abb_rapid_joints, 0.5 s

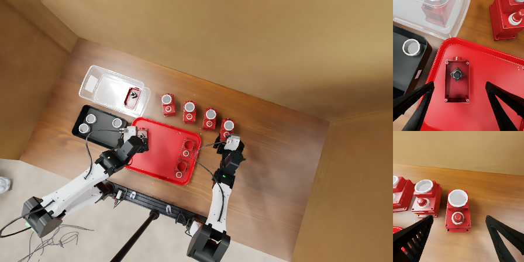R joints -7 101 52 14 -11 -9, 473 -264 107, 81 12 -57, 14 -99 0, 93. L joints -23 83 50 -35 -20 -41, 308 174 97, 46 16 -87, 36 -93 1, 92. Camera 365 -132 944, 10 4 -99, 34 -94 0
T_ROB_R: MoveAbsJ [-6.6,100.5,52.0,14.0,-10.9,-9.2], vmax, fine, tool0;
T_ROB_R: g_MoveTo 92.5;
T_ROB_L: MoveAbsJ [-22.7,82.6,50.2,-35.5,-20.4,-41.3], vmax, fine, tool0;
T_ROB_L: g_MoveTo 92.4;

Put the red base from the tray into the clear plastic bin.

T_ROB_R: g_MoveTo 93.2;
T_ROB_L: MoveAbsJ [-22.3,82.6,48.7,-33.8,-21.0,-39.8], vmax, fine, tool0;
T_ROB_L: g_MoveTo 92.8;
